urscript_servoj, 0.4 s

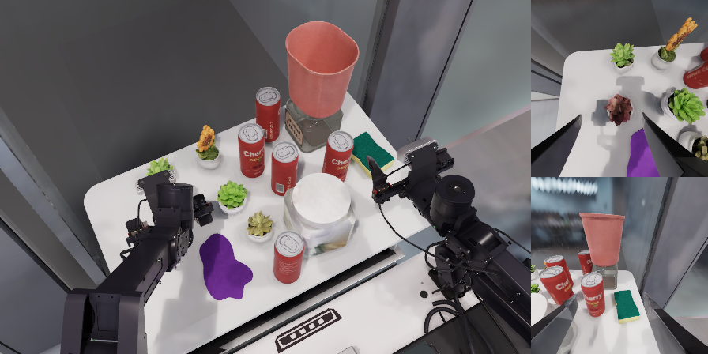R joints 7 2 0 -3 10 -2, 244 -304 186, 99 -7 -14, -6 -100 6, 87. L joints -31 90 48 -7 -21 -20, 368 141 103, 64 -3 -77, -6 -100 -1, 88. Camera -153 191 1035, 47 -25 -85, -47 -88 0
servoj([0.1272, 0.0400, -0.0004, -0.0460, 0.1773, -0.0350]) # right
rq_move(2) # right
servoj([-0.5385, 1.5790, 0.8414, -0.1174, -0.3691, -0.3473]) # left
rq_move(0) # left

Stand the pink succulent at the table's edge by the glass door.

servoj([-0.5428, 1.6370, 0.9011, -0.1357, -0.3712, -0.3542]) # left
